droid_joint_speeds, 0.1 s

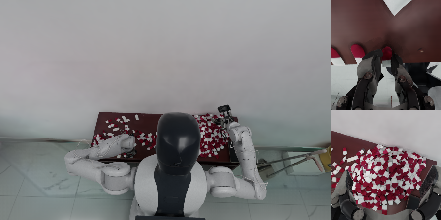R joints -85 -37 109 -126 -30 3 67, 457 -337 315, 79 23 -57, 30 -95 3, 120. L joints 42 -27 -13 -114 7 46 -55, 272 272 18, 1 -1 -100, -2 -100 1, 14. Camera -186 40 1403, 53 -1 -85, 3 -100 3

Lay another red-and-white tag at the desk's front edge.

[0.00, 0.00, 0.00, 0.00, 0.00, 0.00, 0.00, 0.00, 0.02, -0.01, 0.00, 0.02, 0.01, -0.02, 0.02, 1.00]
